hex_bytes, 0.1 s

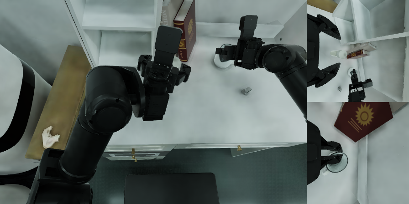R 355 638 554, -3 72 69, 100 -1 4, 10. L 72 456 348, 21 55 81, 97 0 -25, 92. Camera 719, 6 91 40, 100 -6 0

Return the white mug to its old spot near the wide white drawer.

7BE7DB7728198157FAFFF800800800800800800000
